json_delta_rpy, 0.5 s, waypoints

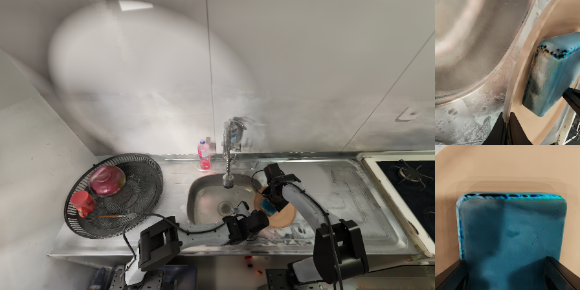R 290 -271 215, 17 -10 -98, -78 -62 -8, 57. L 215 -205 197, 47 -56 -69, 43 -53 73, 3. Camera -59 -40 1013, 66 3 -75, 0 -100 -3

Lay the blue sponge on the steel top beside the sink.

{"right": {"position": {"x": -2.0, "y": -1.1, "z": -2.0}, "rotation": {"roll": 0.1, "pitch": 0.9, "yaw": 0.2}, "grip": 0.57}, "left": {"position": {"x": 0.9, "y": -1.8, "z": 2.9}, "rotation": {"roll": -0.7, "pitch": -0.5, "yaw": 0.2}, "grip": 0.00}}
